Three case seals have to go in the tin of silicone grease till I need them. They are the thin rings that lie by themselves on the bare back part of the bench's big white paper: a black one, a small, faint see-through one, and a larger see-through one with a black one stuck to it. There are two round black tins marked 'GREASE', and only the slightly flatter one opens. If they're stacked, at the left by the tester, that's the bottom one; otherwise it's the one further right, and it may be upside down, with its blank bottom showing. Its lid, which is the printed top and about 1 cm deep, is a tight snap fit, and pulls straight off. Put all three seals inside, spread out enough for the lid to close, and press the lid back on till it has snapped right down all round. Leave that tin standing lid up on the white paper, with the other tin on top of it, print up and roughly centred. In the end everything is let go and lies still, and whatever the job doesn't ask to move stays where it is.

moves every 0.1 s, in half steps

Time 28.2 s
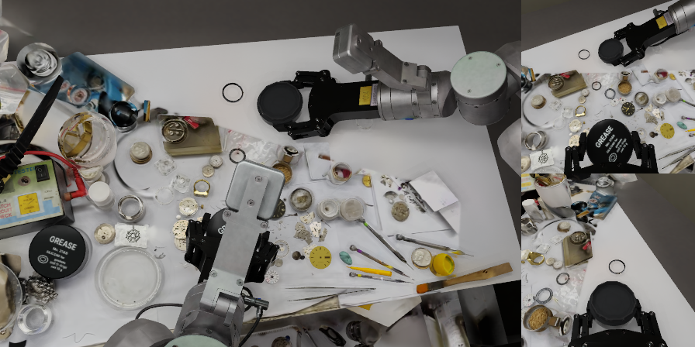C573 R529675327417555512515501599056e618612252 L514657279517577562596500474065e454616177

L499504486499496502490e487486500
L498500493
hold
hold
hold
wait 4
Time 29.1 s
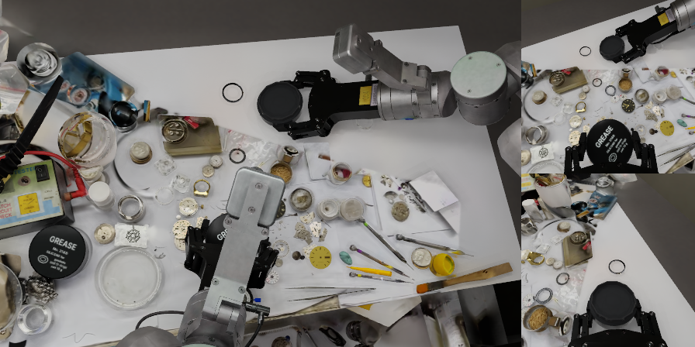C573 R529675327417555512515501599056e618612252 L513658278516577562597501475065e452614177

R500500500500502500515
R500500500500502500515
R501500498500500500512
hold
hold
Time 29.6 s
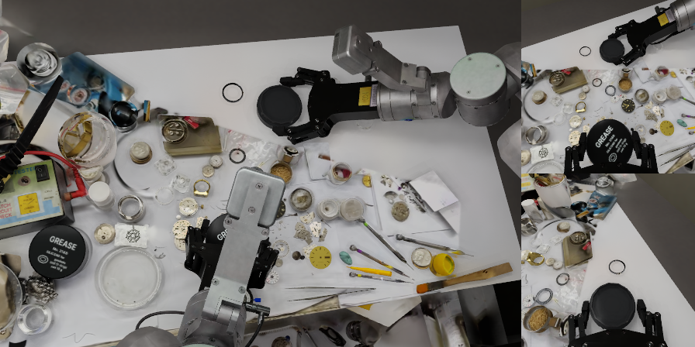C573 R529675326417555512515501599069e620612251 L513658278516577562597501475065e452614177

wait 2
R518476497500500497500
R538454495
R550448499497504485500
R552458499494510469500
R535468505494516472500
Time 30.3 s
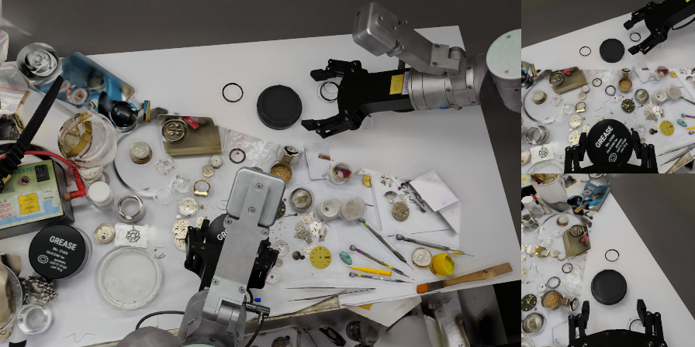C573 R539666326427567514522503598069e629610250 L513658278516577562597501475065e452614177

R521484509494522479500
R512496507493524484496
R508500506494520488500
R503502505493520489495
R503504505492524488500
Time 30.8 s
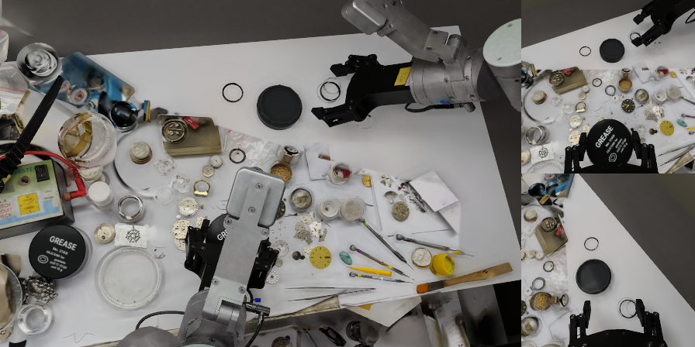C573 R544666329442578524543504590064e629610250 L513658278516577562597501475065e452614177

R501502506492526488495
R499504504492526488500
R498504506490528487495
R498504506490528487500
R497502507492526488495
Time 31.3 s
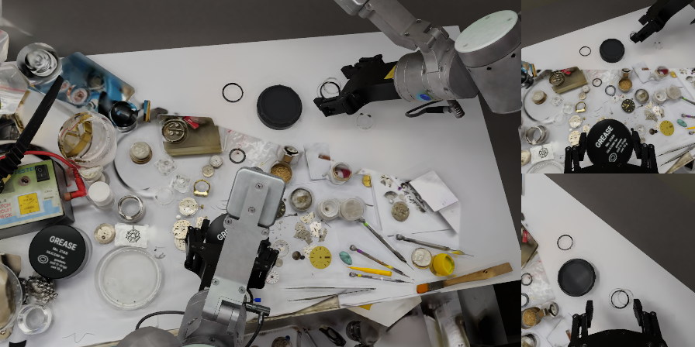C573 R547668331461587530566504575058e621612250 L513658278516577562597501475065e452614177

R498504509492526488500
R498502506493518492500
R519504515494522485500e507452542
R522502520495526483500
R513498519499518486500
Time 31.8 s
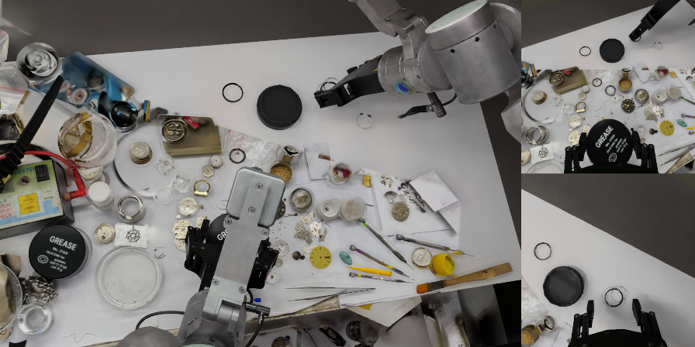C573 R549669333475592530580501560056e619606257 L513658278516577562597501475065e452614177

R498498506499504494500
R494498501
hold
hold
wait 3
R499508502
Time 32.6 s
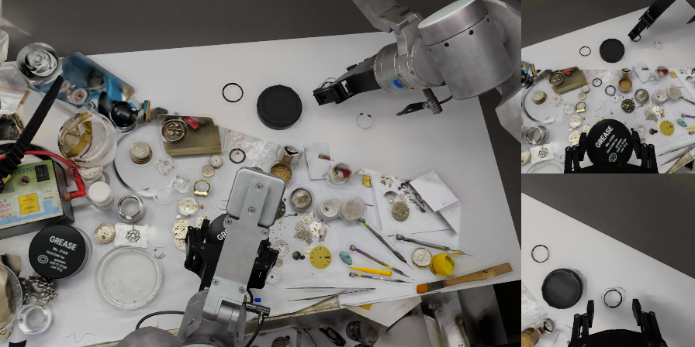C573 R549669334477592530580500559056e618604258 L513658278516577562597501475065e452614177

R497518503
R497522503
R497520503e504482511
R497520503e507480513
R508518509
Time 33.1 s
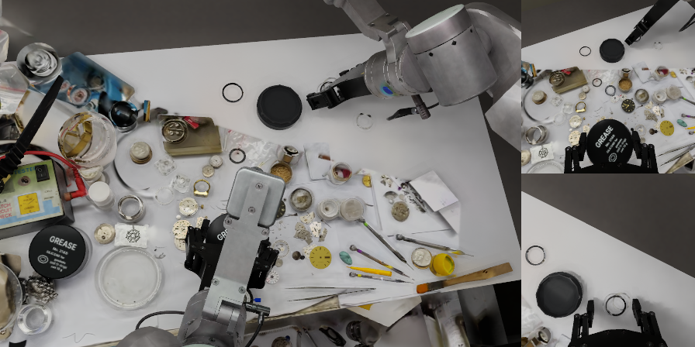C573 R547674334477592530580501560056e618602260 L513658278516577562597501475065e452614177

R505516507
R503514503
R498508499
R498508499
R500510497
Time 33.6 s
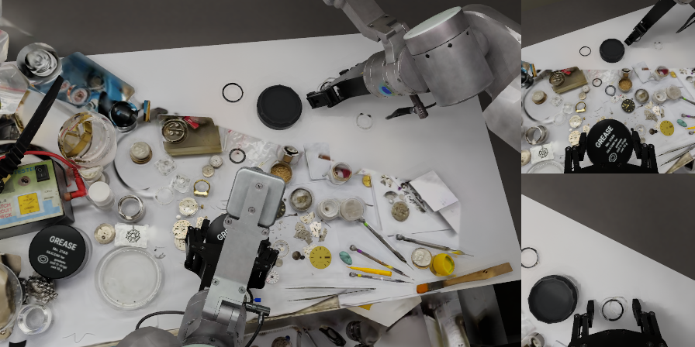C573 R548676336477592531580500559056e617602260 L513658278516577562597501475065e452614177

R501512496500500500478
R502512494498500499478
R502512491497500500485
R500512490496500499494
R502512488496500499494
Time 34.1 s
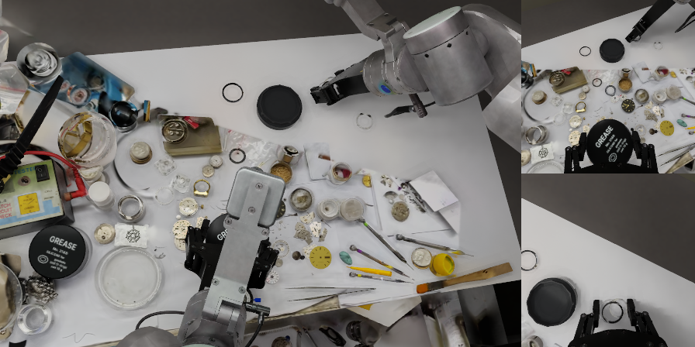C573 R548676336477592532581500559040e617602260 L513658278516577562597501475065e452614177

R502512488497500500494
R502512488497500500504
R502514488e503496503
R502514488
R503512490
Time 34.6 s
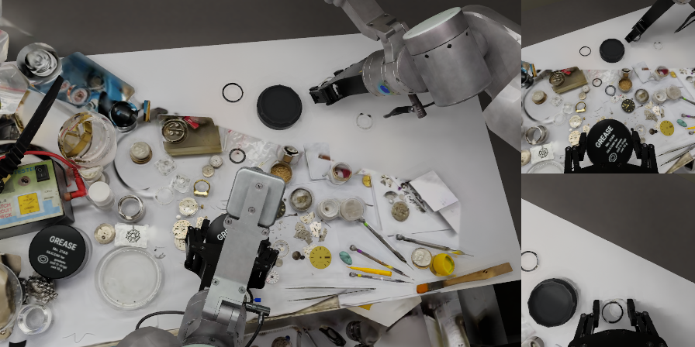C573 R547676336476592532581500559040e618601261 L513658278516577562597501475065e452614177

R500500500500500500500
hold
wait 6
R491472495
R483444492
R454444486
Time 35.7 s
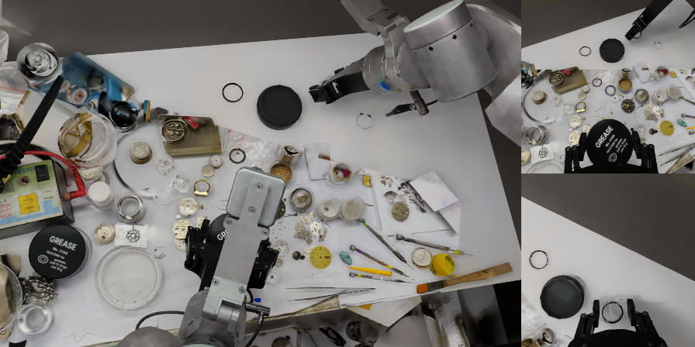C573 R546670335477592532581500558040e617601261 L513658278516577562597501475065e452614177

R441464481
R446484477e481488511
R455494482e487482513
R468494495
R464494491
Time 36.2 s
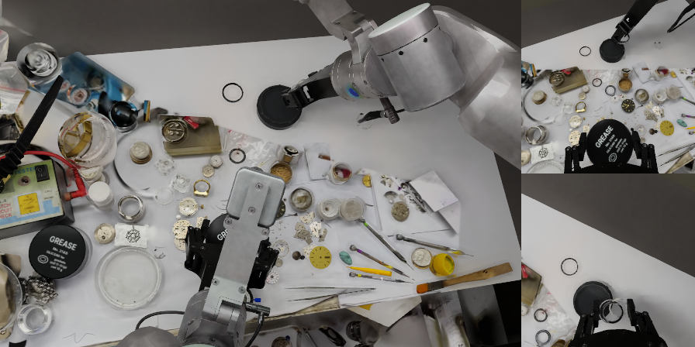C573 R535668330477592532581500559040e612599262 L513658278516577562597501475065e452614177

R466498488
R478498492e492484509
R484502495e497480513
R493502505
R492504504
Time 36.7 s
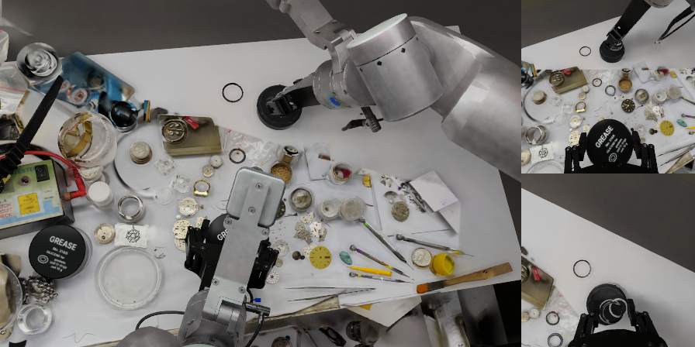C573 R531669328476592532581500559040e610598263 L513658278516577562597501475065e452614177

R487506497
R485506496
R487506497e494486508
R491504498e497484507
R499496507
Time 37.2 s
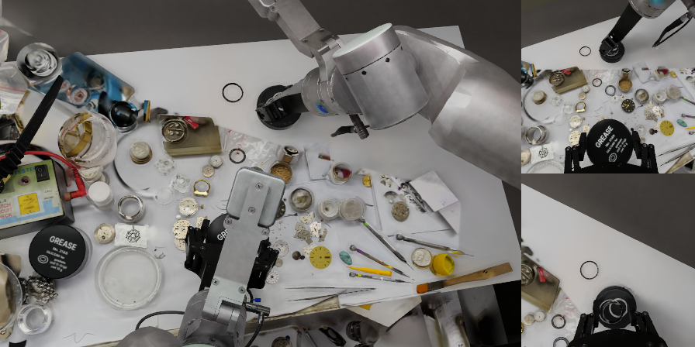C573 R528671327476592532581501559040e608596264 L513658278516577562597501475065e452614177

R502496507
R500496503
R500496503
R500496503
R499496502
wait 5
R500500500500500500514
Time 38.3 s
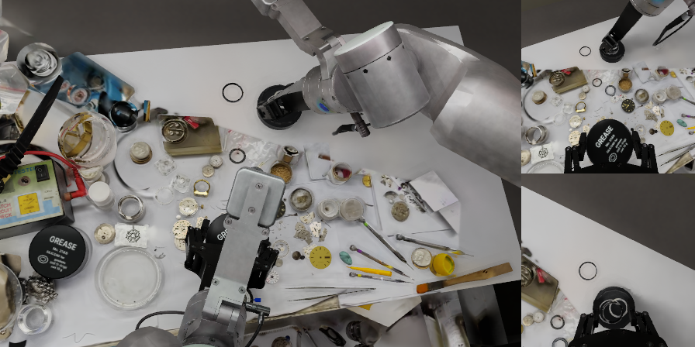C573 R528671328476592532581500559041e608596264 L513658278516577562597501475065e452614177

R500500500500500500510
R500500500500500500506
hold
hold
hold
R514480499
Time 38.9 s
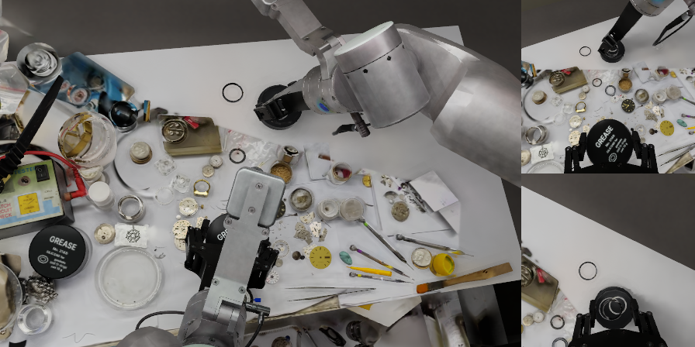C573 R528670327476592532581500559049e610596264 L513658278516577562597501475065e452614177

R528460497
R551476495500500500495
R567500490498500499495
R570516487e564486498
R570514490498500499494e564480498
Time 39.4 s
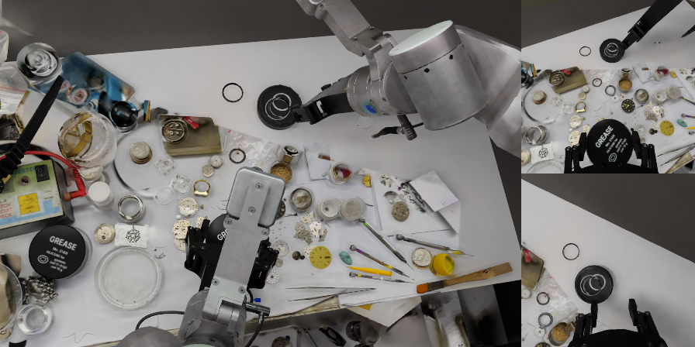C573 R541667325476592531581501559044e622594264 L513658278516577562597500475065e452614177

R570508493500498497495
R566508494
R542510493
R535510492498500499495
R532508492500500500495
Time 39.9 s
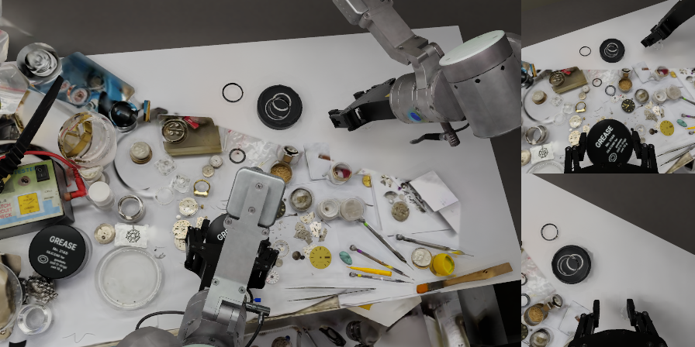C573 R553668324476592531580501560038e633592262 L513658278516577562597500475065e452614177

R535510495e527482499
R528508494e520480501
R523502498
R517500498
R517504495
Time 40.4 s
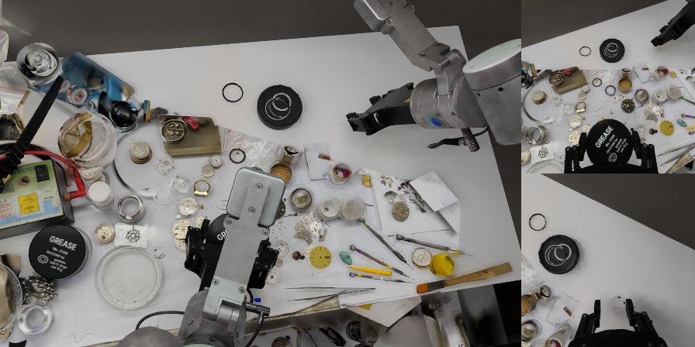C573 R558668323476592531581500559037e638589261 L513658278516577562597500475065e452614177

R517506495
R517508495
R514506496
R508506496e502488504
R503504497e499490504
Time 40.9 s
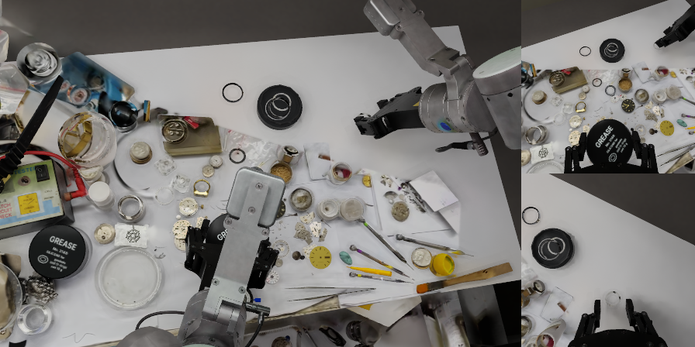C573 R561670323477592531581500559037e640588260 L513658278516577562597500475065e452614177

hold
hold
hold
hold
hold
R500510500
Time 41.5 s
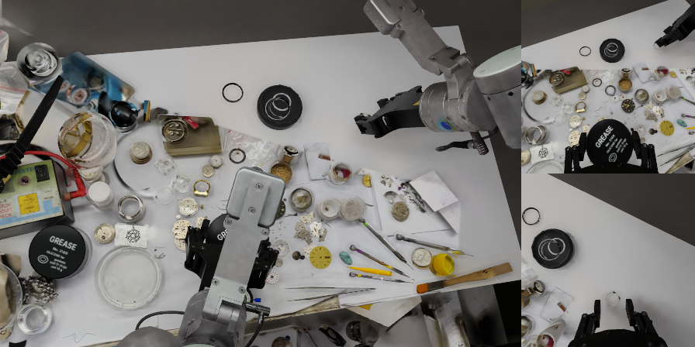C573 R561669323477592531580500559037e640587261 L513658278516577562597500475065e452614177

R499518502
R497524503
R497522500
R499522502
R497524503
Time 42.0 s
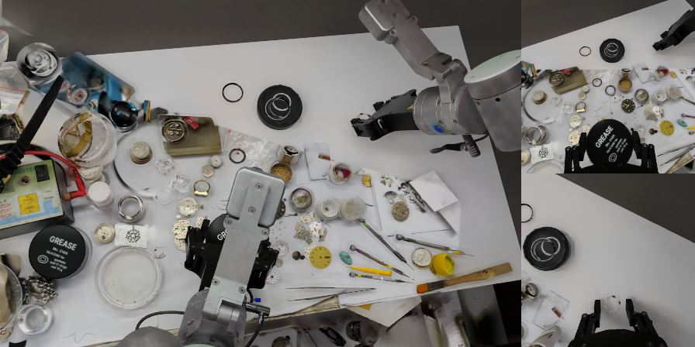C573 R561674324477592531580500559037e638589261 L513658278516577562597500475065e452614177

R496524502
R497518500
R497512500
R498512499
R501514496
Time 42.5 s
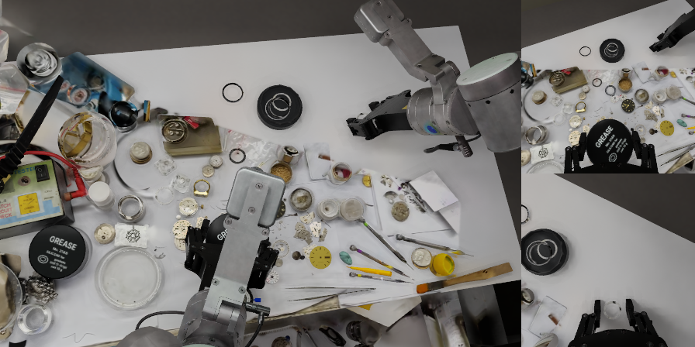C573 R560676325476592532581500559036e637590261 L513658278516577562597500475065e452614177

R502512494497500497483
R503512493497500497483
R500512490496500499488
R498510490
R498510490
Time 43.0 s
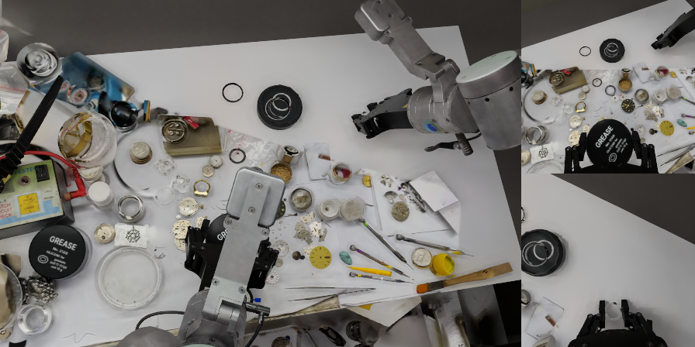C573 R561676325477592532581500559023e637590261 L513658278516577562597500475065e452614177

R498510490
R499510489497498500506
R499510489
R500510490
R500512490
R500500500500500500500
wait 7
R483468502
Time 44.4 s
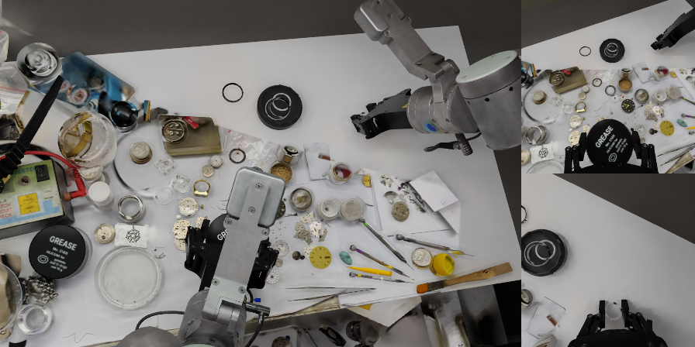C573 R561676325477592531581500559023e636590261 L513658278516577562597500475065e452614177

R469436503
R439440515
R425470516
R422488511
R423492512
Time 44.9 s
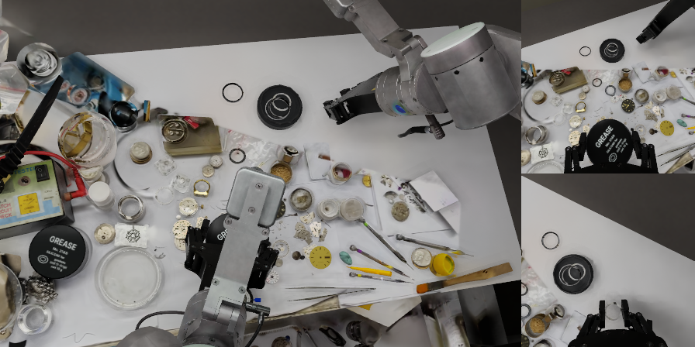C573 R547668327477592531581500559023e627589265 L513658278516577562597500475065e452614177

R430492513
R441494509
R454496506
R465498505
R475504505
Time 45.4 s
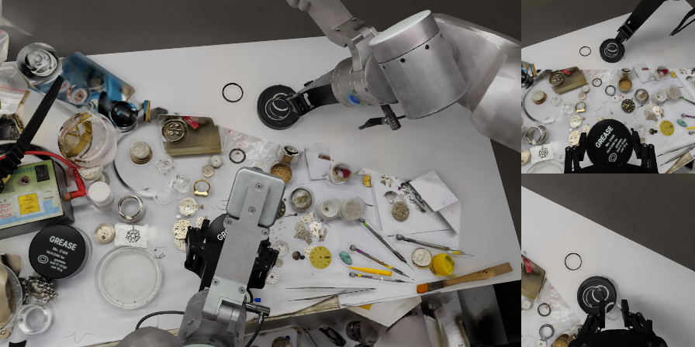C573 R535668328477592531581500559023e615590267 L513658278516577562597500475065e452614177

R481508505e478490505
R482508503e481490505
R485504506
R483504505
R485506506
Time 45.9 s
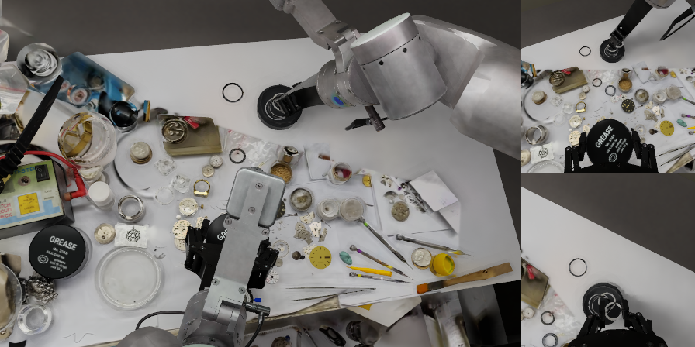C573 R532671329477592531581500559023e611589267 L513658278516577562597500475065e452614177

R483506505
R489502504
R493498502
R497496503
R497498503
R497498503
R497498503
R497498503
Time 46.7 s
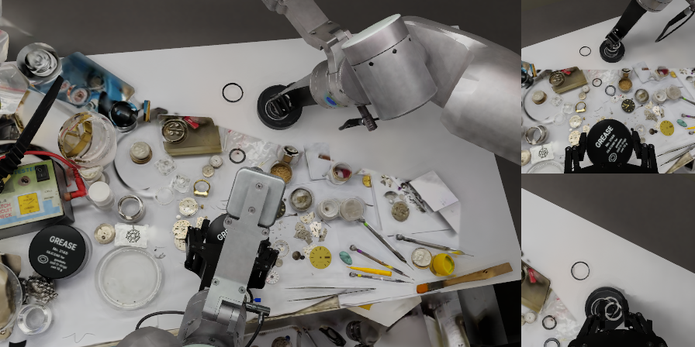C573 R530671329477592531581500559023e609589267 L513658278516577562597500475065e452614177

R499498502
hold
hold
R500498500500500500514
R500498500500500500510
R498500499500500500506
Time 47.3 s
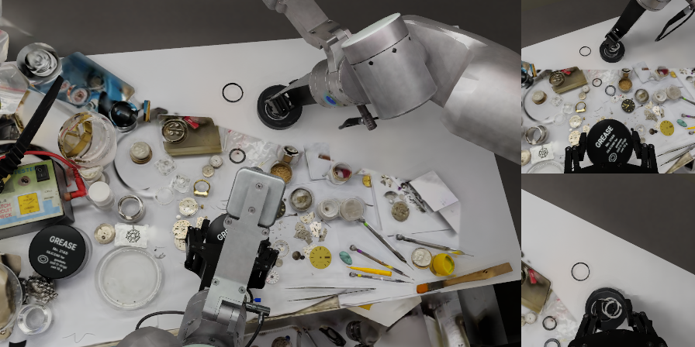C573 R530671330477592532581500559033e609589267 L513658278516577562597500475065e452614177

hold
hold
hold
R477482502503500503500
R456464503505500504500
R443476503505498507507
